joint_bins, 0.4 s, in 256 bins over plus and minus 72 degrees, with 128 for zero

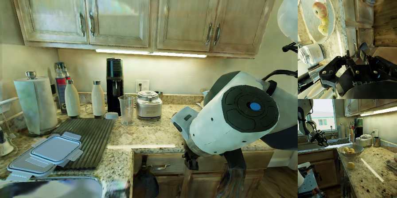R joints 22 25 39 -127 -73 121 53, 369 391 120, 57 -29 -77, -68 37 -64, 36. Camera 89 679 439, 86 -39 -32, -40 -92 5

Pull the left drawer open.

138 147 116 139 105 127 133 110
